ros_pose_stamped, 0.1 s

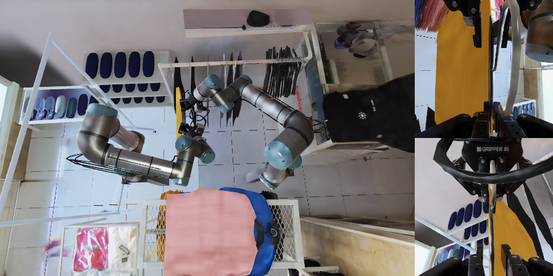R -210 -127 278, -71 -41 -57, 0 82 -58, 27. L -310 -132 271, 12 -57 -81, 0 -82 57, 7. Camera 200 -12 1492, -26 1 -96, 4 100 0
right_pose: {position: {x: -0.2102, y: -0.1271, z: 0.2776}, orientation: {x: -0.116, y: -0.879, z: 0.281, w: 0.368}}
right_gripper: {position: 0.0272}
left_pose: {position: {x: -0.3096, y: -0.1317, z: 0.2715}, orientation: {x: 0.952, y: 0.017, z: 0.057, w: 0.299}}
left_gripper: {position: 0.0073}

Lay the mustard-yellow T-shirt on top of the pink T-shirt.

right_pose: {position: {x: -0.2104, y: -0.1273, z: 0.2775}, orientation: {x: -0.116, y: -0.879, z: 0.281, w: 0.367}}
right_gripper: {position: 0.0291}
left_pose: {position: {x: -0.3096, y: -0.1317, z: 0.2716}, orientation: {x: 0.952, y: 0.017, z: 0.058, w: 0.300}}
left_gripper: {position: 0.0000}
